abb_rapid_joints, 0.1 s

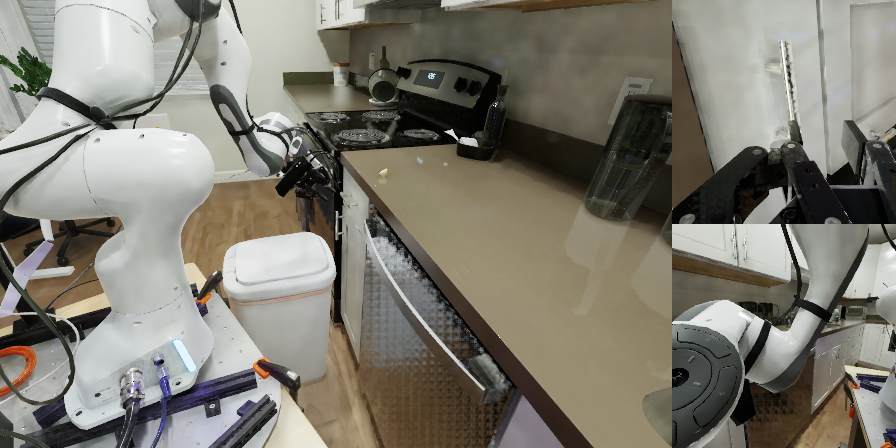R joints 61 36 -27 -116 -77 152 53, 584 296 -91, 68 -30 -66, -54 39 -74, 35. Camera -23 -494 352, 55 68 -49, 78 -63 0
MoveAbsJ [60.8,36.3,-27.0,-115.8,-76.6,151.8,53.1], vmax, fine, tool0;
g_MoveTo 35.2;

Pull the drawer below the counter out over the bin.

MoveAbsJ [59.4,39.0,-29.9,-114.2,-84.2,156.0,51.6], vmax, fine, tool0;
g_MoveTo 35.5;
